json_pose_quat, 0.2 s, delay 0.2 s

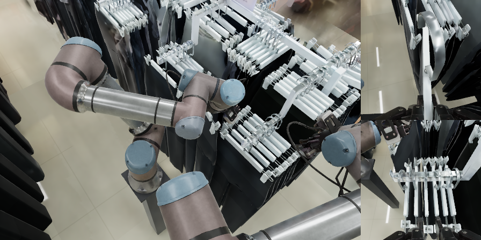R 417 -116 1322, 0 47 -88, 100 1 0, 21. L 319 243 1216, 12 44 -89, 97 -26 0, 13. Camera -163 -208 2127, 34 43 -84, 79 -62 0
{"right": {"position": [0.417, -0.116, 1.322], "rotation": [0.173, -0.683, -0.688, -0.171], "gripper": 0.021}, "left": {"position": [0.319, 0.243, 1.216], "rotation": [0.143, -0.772, -0.590, -0.186], "gripper": 0.013}}

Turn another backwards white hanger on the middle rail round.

{"right": {"position": [0.416, -0.116, 1.322], "gripper": 0.020}, "left": {"position": [0.327, 0.276, 1.203], "rotation": [0.145, -0.762, -0.603, -0.188], "gripper": 0.000}}
